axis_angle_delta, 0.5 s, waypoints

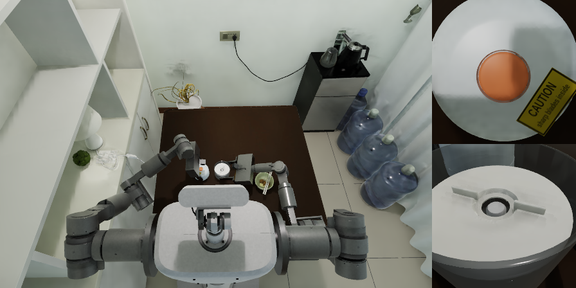R 490 -38 39, 16 90 -41, 98 -18 -1, 88. L 488 86 50, 1 -23 -97, -100 1 -1, 93. Camera -175 -11 1306, 56 1 -83, -1 -100 -2

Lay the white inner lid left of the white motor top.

right position: 0.0 0.0 0.0; gripper: 8.2
left position: 0.0 -1.1 6.9; rotation: 0.20 0.12 0.97 14.1; gripper: 8.2
